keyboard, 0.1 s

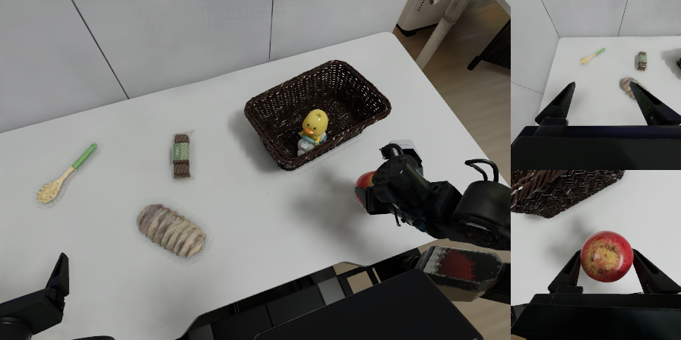R 247 588 243, -9 81 58, 99 2 12, 75. L -319 458 63, -28 50 82, 95 0 32, 91. Camera 677, 0 90 43, 100 0 0

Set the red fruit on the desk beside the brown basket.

R> a14 x41
